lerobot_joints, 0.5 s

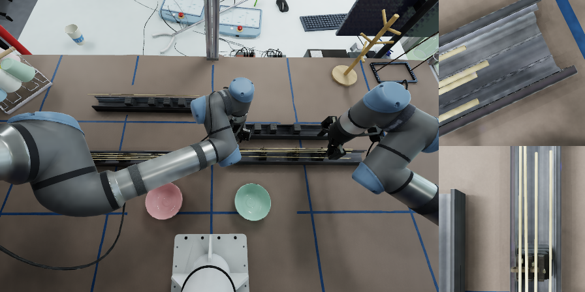R joints 49 -85 113 -85 121 141, 432 -423 127, 0 0 -100, -100 1 0, 79. L joints -31 -164 -44 -102 -114 -222, 513 -89 24, -6 3 -100, 42 91 1, 88. Camera 164 -16 808, 37 -2 -93, -1 -100 2
{"right_j1.pos": 48.9, "right_j2.pos": -85.2, "right_j3.pos": 113.2, "right_j4.pos": -85.0, "right_j5.pos": 120.8, "right_j6.pos": 141.4, "right_grip.pos": 90, "left_j1.pos": -30.9, "left_j2.pos": -163.6, "left_j3.pos": -43.5, "left_j4.pos": -101.9, "left_j5.pos": -113.5, "left_j6.pos": -222.0, "left_grip.pos": 100}

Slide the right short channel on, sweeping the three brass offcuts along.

{"right_j1.pos": 49.3, "right_j2.pos": -85.5, "right_j3.pos": 113.1, "right_j4.pos": -84.9, "right_j5.pos": 121.1, "right_j6.pos": 141.0, "right_grip.pos": 91, "left_j1.pos": -31.4, "left_j2.pos": -163.7, "left_j3.pos": -42.9, "left_j4.pos": -103.8, "left_j5.pos": -113.1, "left_j6.pos": -229.6, "left_grip.pos": 100}
